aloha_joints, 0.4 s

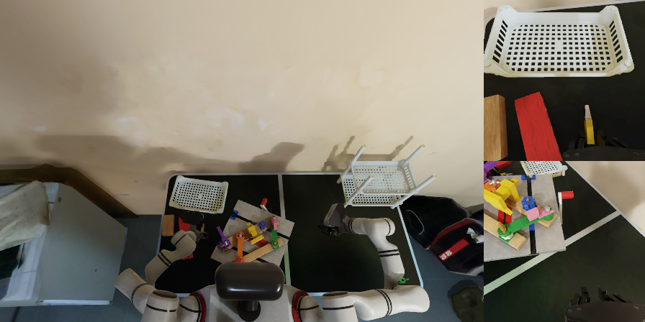R joints 10 70 -88 -91 -98 -79 -232, 343 -334 152, 30 32 -90, 84 -53 9, 21. L joints -16 -98 119 103 153 76 -216, 335 217 27, 34 -5 -94, -15 -99 0, 24. Camera -12 21 1329, 50 0 -87, 0 -100 0
[-0.282, -1.710, 2.084, 1.798, 2.664, 1.321, -3.762, 0.38, 0.169, 1.220, -1.533, -1.592, -1.716, -1.378, -4.042, 0.33]

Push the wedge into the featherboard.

[-0.286, -1.725, 2.094, 1.746, 2.674, 1.281, -3.748, 0.31, 0.169, 1.220, -1.533, -1.592, -1.716, -1.378, -4.042, 0.34]
